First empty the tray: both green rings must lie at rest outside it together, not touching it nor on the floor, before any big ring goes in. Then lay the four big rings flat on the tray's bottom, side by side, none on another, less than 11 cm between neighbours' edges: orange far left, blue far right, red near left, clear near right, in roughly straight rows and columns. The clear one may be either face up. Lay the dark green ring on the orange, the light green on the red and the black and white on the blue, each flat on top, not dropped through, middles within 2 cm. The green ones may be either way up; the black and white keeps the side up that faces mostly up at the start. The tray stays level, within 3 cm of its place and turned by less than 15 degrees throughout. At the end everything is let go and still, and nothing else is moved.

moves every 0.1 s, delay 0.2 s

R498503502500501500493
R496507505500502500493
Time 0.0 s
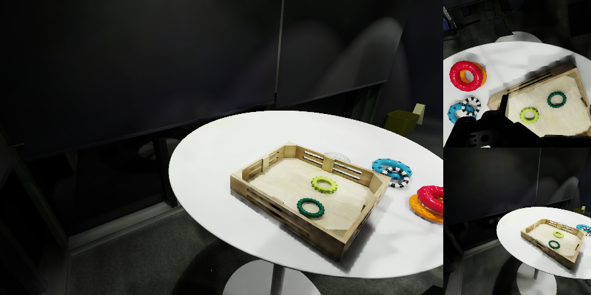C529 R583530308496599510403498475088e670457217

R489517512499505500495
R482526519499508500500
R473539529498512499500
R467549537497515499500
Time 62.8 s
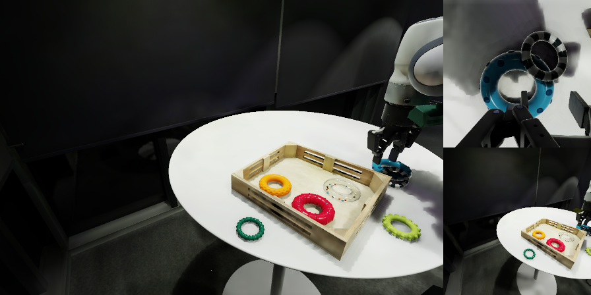C529 R612591380501600498401500484050e644454293

R502515502
R502511503
R502507503
R502504503
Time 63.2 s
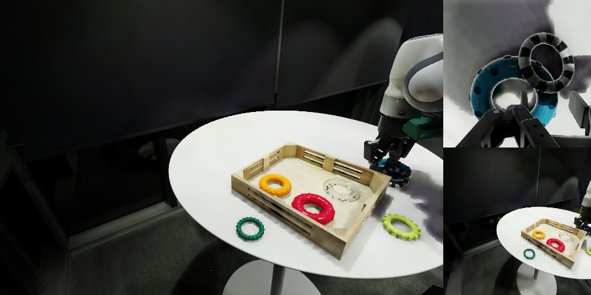C529 R611598380501600498401500484050e643457297

R502503503
R502502503
R502501503502500501460
R502501501502500500460
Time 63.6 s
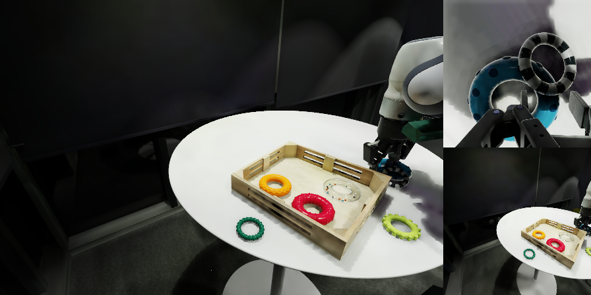C529 R611599380500600498401500484050e643457298

R501501499501499500460
R500500497501499500463
R499500497500499500472
R500500496500499500472
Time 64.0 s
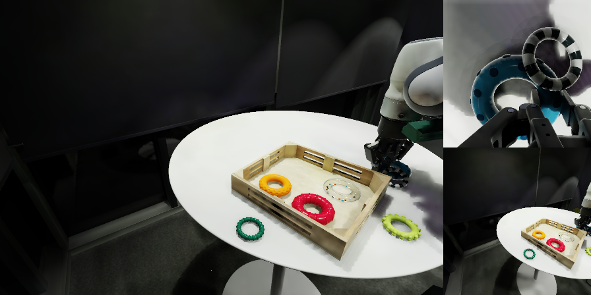C529 R612599381500600500401500484028e643457298

R500500496500499500472
R500500496
R500500496
R500500496
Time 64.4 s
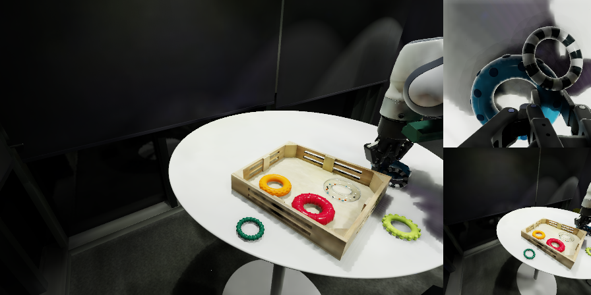C529 R612599381500600500401500484027e643457298

R501500497
R501500498
hold
hold
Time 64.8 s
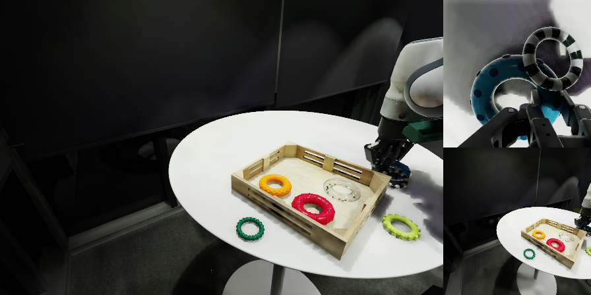C529 R612599381500600500401500483027e643457298

hold
R504499504
R507499508
R511497513
R514496518
R514493522
